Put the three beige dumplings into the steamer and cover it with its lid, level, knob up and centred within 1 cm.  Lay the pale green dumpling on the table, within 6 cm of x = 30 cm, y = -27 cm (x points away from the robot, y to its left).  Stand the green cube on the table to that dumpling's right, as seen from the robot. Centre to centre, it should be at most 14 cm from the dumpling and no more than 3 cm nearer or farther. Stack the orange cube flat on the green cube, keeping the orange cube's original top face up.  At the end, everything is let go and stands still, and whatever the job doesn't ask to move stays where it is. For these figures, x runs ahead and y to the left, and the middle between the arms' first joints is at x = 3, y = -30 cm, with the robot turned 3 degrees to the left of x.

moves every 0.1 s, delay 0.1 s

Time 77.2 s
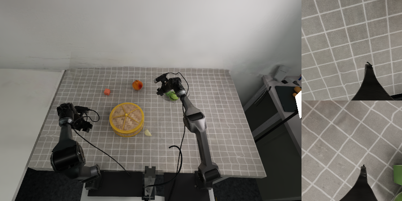C556 R524736433476589539580496560054 L408724350505600503597496478045

R507503497497500502500
R505505497
R505505498
R505505498
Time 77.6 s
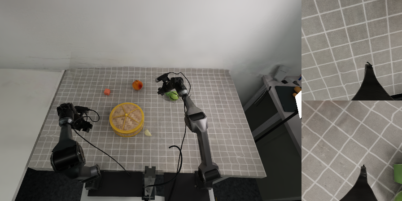C556 R524735432473588538580499560054 L408724350505600503597496478045

R506505498
R505504498
R503503498
R501501499
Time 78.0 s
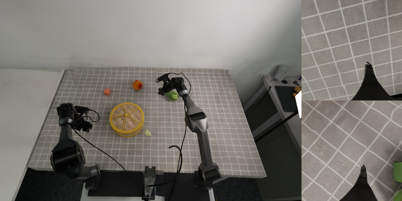C556 R525736432473589537580500560054 L408724350505600503597496478045

R500501499
hold
hold
hold
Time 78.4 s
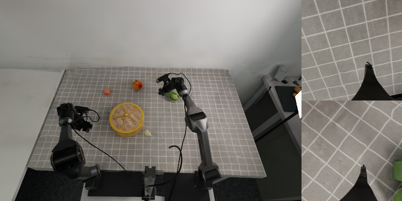C556 R525736432473589537580500560054 L408724350505600503597496478045

R502500502501500498495
R504501505502500496495
R506501507504500494492
R507503508504500493492
R506505508504501493492
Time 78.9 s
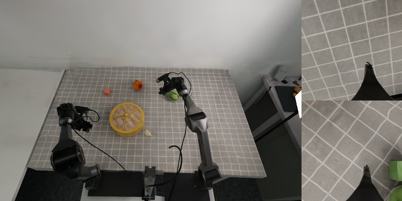C556 R527736433476589538580496560045 L408724350505600503597496478045

R505504509504501493492
R503504508504501495492
R501504508504501495492
R501505508504501495492
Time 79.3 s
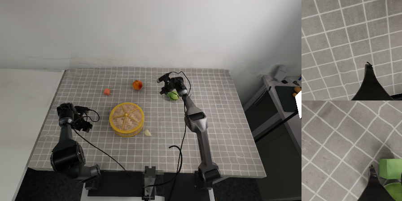C556 R530737435482590540580489560032 L408724350505600503597496478045

R502505509504501494492
R502505510505501494492
R503504510505501494492
R503504510505501494492
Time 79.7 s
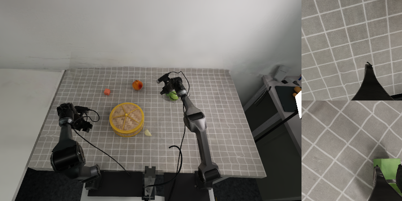C556 R532738436488590543579482559020 L408724350505600503597496478045

R502504510505500495492
R501504510505500496493
R501505510505500496495
R501505510505501495495
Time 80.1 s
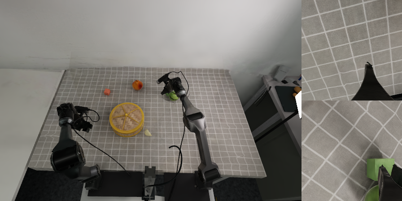C556 R534739438493589545578476558007 L408724350505600503597496478045

R501506510505501495495
R501506510505501495500
R501505510505500495500
R501505510505500495500
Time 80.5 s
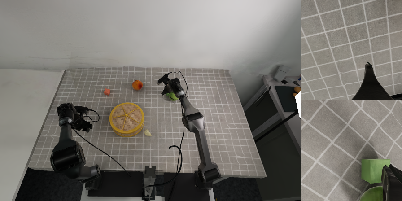C556 R536741440499588547576470557000 L408724350505600503597496478045

R500504509505500496500
R498506507504500497500
R496507506504500499500
R496508504
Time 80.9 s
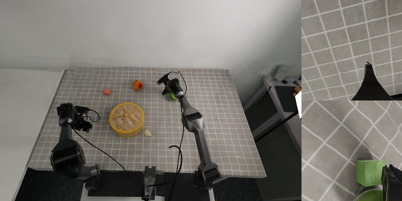C556 R537742441502587550575465556000 L408724350505600503597496478045

R496510503
R496509502
R496507502
R496507502
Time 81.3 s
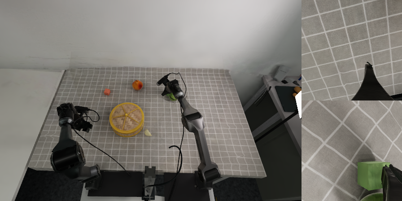C556 R537745441503586550575465556000 L408724350505600503597496478045

R496505503
R496505503
R496506503
R496507502
